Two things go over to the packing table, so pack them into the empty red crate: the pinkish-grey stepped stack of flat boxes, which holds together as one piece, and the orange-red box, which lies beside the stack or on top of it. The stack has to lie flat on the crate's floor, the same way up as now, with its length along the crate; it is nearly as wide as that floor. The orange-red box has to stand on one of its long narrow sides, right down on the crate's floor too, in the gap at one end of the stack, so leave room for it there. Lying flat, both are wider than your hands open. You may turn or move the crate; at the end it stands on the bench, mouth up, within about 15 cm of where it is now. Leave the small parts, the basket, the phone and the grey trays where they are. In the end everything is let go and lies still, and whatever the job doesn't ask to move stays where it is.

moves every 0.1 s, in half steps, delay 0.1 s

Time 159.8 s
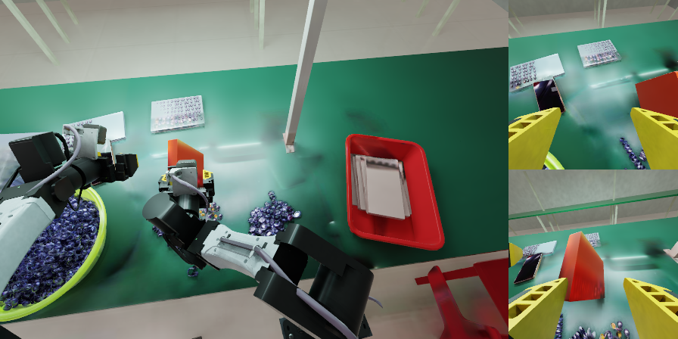C559 R453633328483526595598511515072 L408635333507562578600496493094

R524508540491500488500
R522510536489498485500
R517512533487494485500
R510514527487492485500
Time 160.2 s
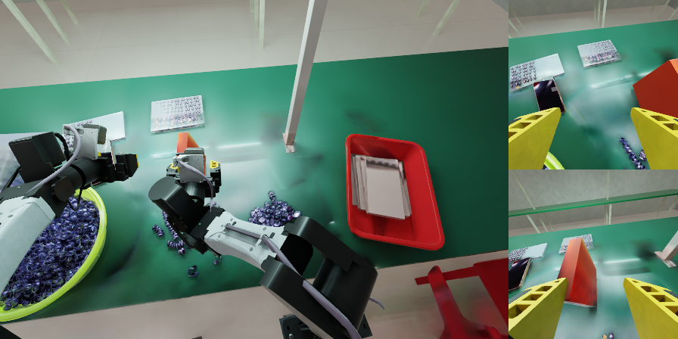C559 R458631335490529595599508508072 L408635333507562578600496493094

R498516516489488487500
R491516510490484490500
R486516509490484490500
R486516509488484489500
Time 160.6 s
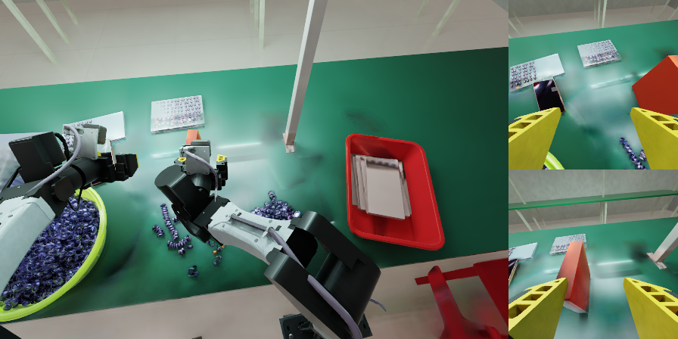C559 R462632339494532594600505505072 L408635333507562578600496493094

R483514504490484491500
R483514504492484492500
R484514509492484492500
R487514513490484491500
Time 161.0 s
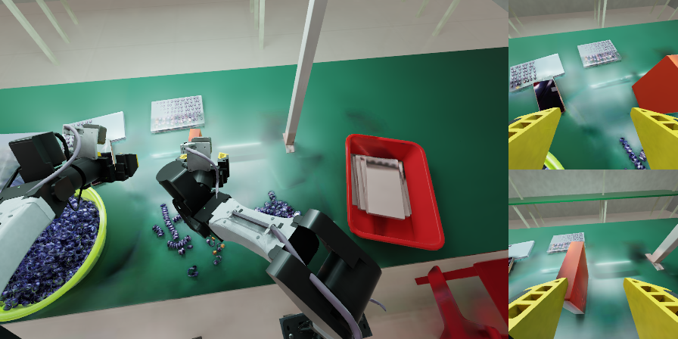C559 R463632340494534594600502506072 L408635333507562579600496493094

R489514512489486493500
R491514510491488494500
R494514509495490497500
R496516509495492497500
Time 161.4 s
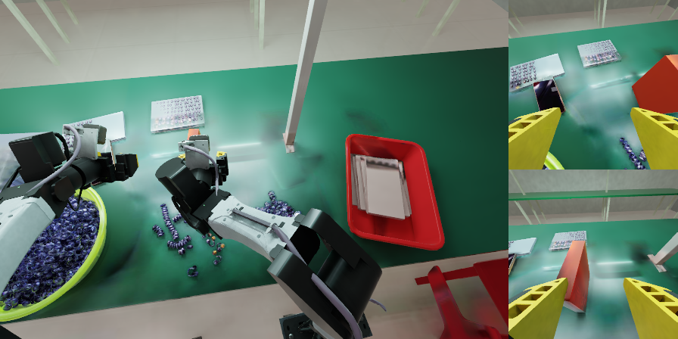C559 R461631341492536593600501509072 L408635333507562579600496493094

R496516509495492495500
R496516507495492495500
R496516509495492495500
R496516507495492495500
R496516507495492495500
R496518507493492494500
R496516507493492494500
R496514509495492497500
R496516509495492497500
R496516509495492495500
R496502507495492495500
R497486505495492495500
R497472505495492497500
R495456503496492499500
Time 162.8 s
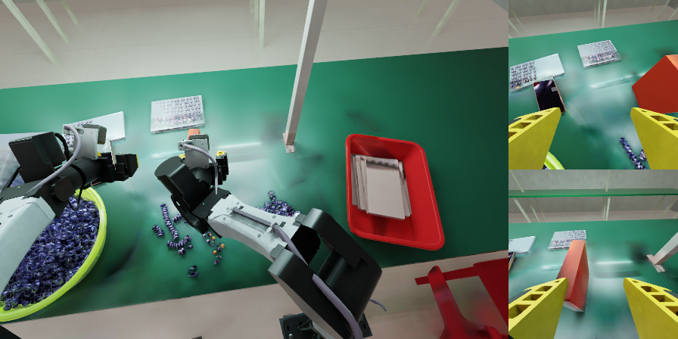C559 R461631341492538592600499509072 L408635333507562579600496493094

R493442503500492502500
R491428502503492507500
R489428504506492510500
R487432503507492512500
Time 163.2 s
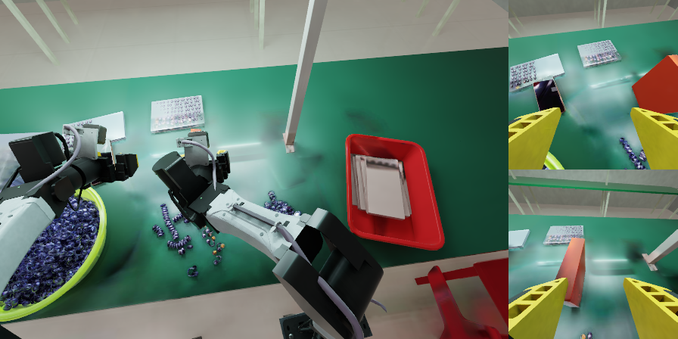C559 R463631341495543590599493509072 L408635333507562579600496493094

R485432503509492514500
R485432503509492514500
R485434503509492514500
R485432503509492514500
R487434503509494514500
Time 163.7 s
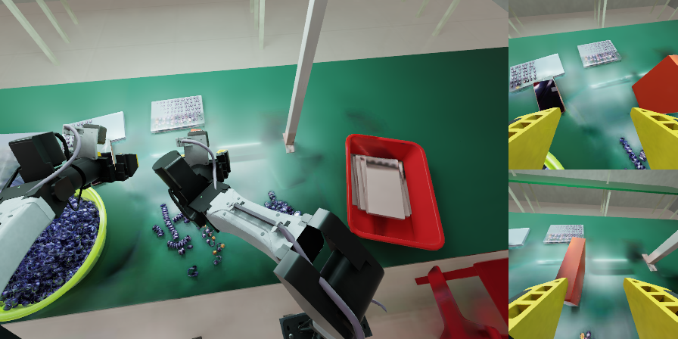C559 R462631341494544590599493511072 L408635333507562579600496493094

R491438504509498514500
R497452503507500512500
R500476502505502505500
R501496502
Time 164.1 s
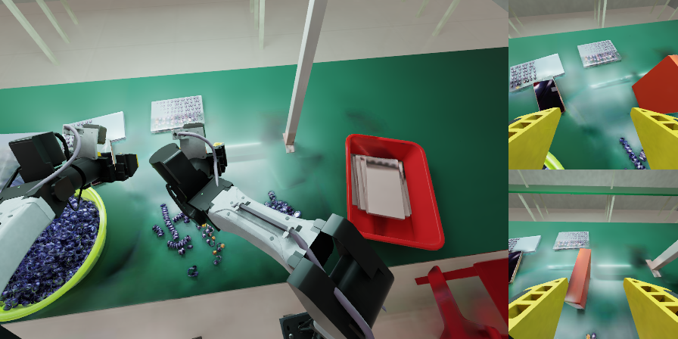C559 R460623341489540591599498514072 L408635333507562579600496493094

hold
hold
R482506496505508503505
R463510490510514509505
R454524485512518509506
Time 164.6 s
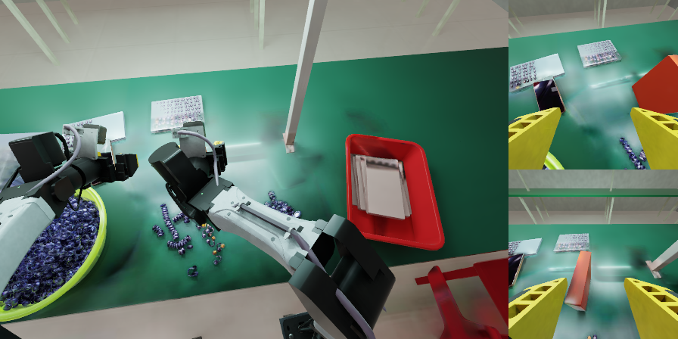C559 R460621341489537592599500512075 L408635333507561579600496493094

R453550481509520504500
R472578489504516499500
R486592499502514499500
R500604502499510496500
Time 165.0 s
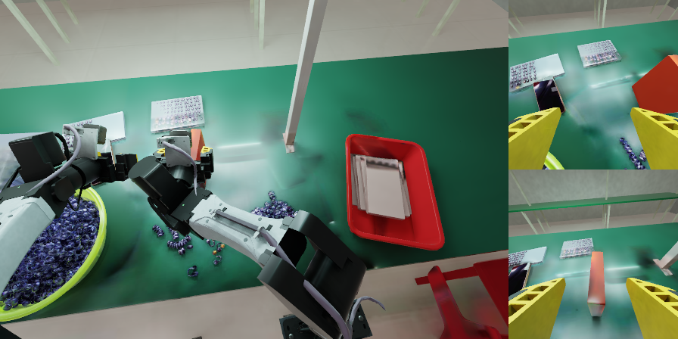C559 R452624340492530595600506507079 L408635333507561579600496493094

R504624499496506491500
R508612494493504486500
R510606494491504486491
R509594498493504488491
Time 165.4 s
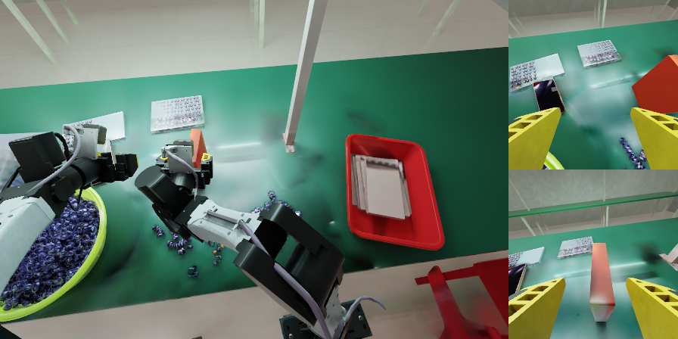C559 R451633341494528596600508504078 L408635333507561579600496493094

R511592498493504488495
R513596497491502486491
R513588495493502488491
R513582495493502488495
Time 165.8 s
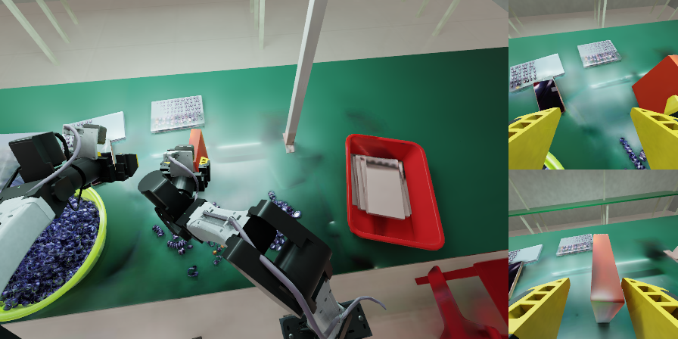C559 R450639342494527596600509504065 L408635333507561579600496493094

R515580495491502486500
R515578497491502486500
R517576498491502488500
R517572498493502488486
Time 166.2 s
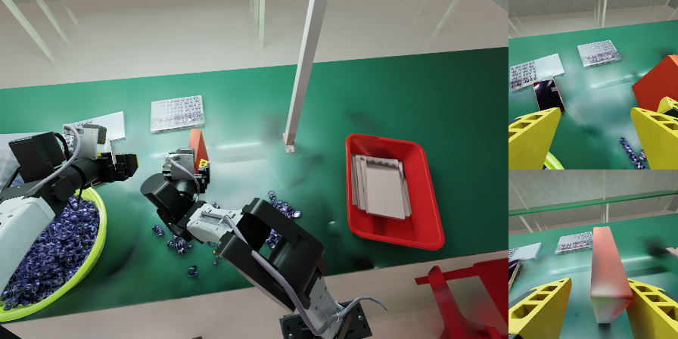C559 R449642342494528596600508504063 L408635333507561579600496493094

R515570497493502488486
R516568493491500488479
R514566491491500486485
R514560491491500488492
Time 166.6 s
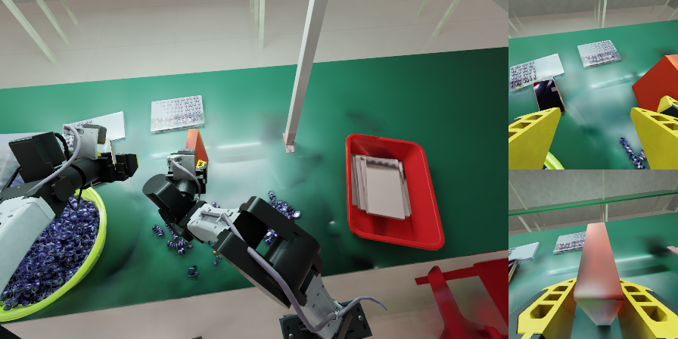C559 R450644343495527596600509503038 L408635333507561579600496493094

R514560491491500488500
R514560491491500488500
R514560491491500488500
R512550493493500488483
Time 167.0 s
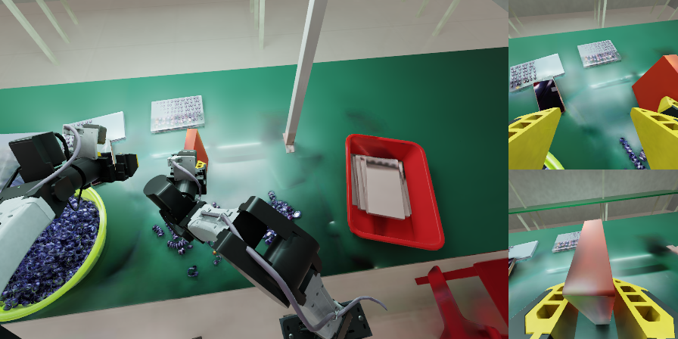C559 R450647343495529596600507503034 L408635333507561579600496493094

R507530496496500493483
R501514496499498498489
R499514496499498498489
R499514496497498497489
